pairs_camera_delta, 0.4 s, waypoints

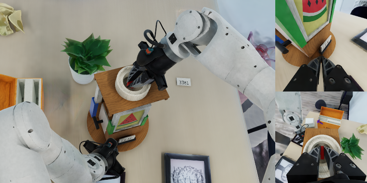R -15 -25 1017, -66 52 54, -38 -85 36, 8. L -80 189 1194, 29 -16 94, 79 59 -15, 0. Camera 1170, 19 -46 -87

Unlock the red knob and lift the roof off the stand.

R: position x=+36 y=-17 z=+17 rotation rx=-0.2 ry=+2.6 rz=+8.1 grip=-8 | L: position x=-3 y=+2 z=+1 rotation rx=-0.4 ry=-0.6 rz=+0.1
